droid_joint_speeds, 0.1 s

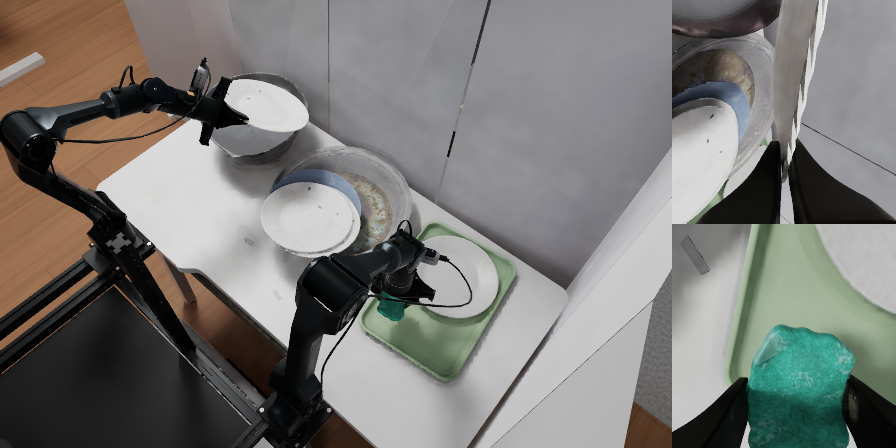R joints -2 102 -60 0 51 -24, 313 -307 90, -1 2 -100, 39 -92 -2, 56. L joints -2 73 -50 -50 29 -46, 359 205 287, 70 -41 -58, 64 0 77, 5. Camera -173 -561 1198, 42 37 -83, 66 -75 0

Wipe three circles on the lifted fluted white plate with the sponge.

[-0.03, 0.23, 0.10, -0.03, -0.29, 0.01, 0.59, 0.55, 0.34, -0.40, 0.00, 0.55, -0.07, 1.00]
